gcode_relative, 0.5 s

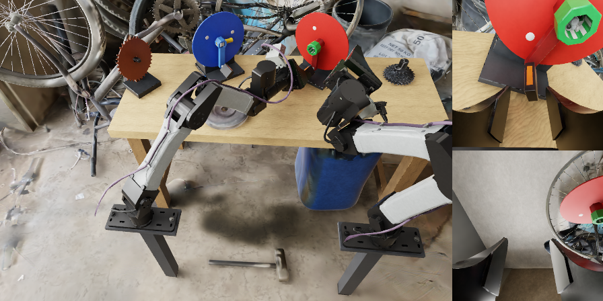R 338 -219 794, 87 -48 13, 32 35 -88, 60. L 516 -120 594, 79 -61 0, -53 -68 50, 51. Camera -410 -17 1332, 61 12 -78, 12 -99 -6

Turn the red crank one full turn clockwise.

T1 G91 G1 X0.0 Y0.0 Z0.0 A0.0 B0.0 C0.0 S59.6
T2 G91 G1 X-30.1 Y18.4 Z-1.2 A0.0 B-0.1 C0.0 S52.0
